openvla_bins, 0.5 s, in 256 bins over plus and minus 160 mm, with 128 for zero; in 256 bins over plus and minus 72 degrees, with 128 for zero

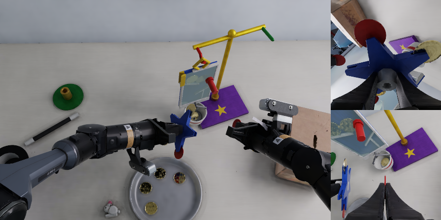R 181 41 721, -36 -25 90, 89 19 41, 1. L 22 49 769, 80 -9 59, -60 -12 79, 24. Camera 862, -1 -47 -88

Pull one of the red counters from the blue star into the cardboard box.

238 148 143 97 159 128 0 128 128 128 128 128 128 30
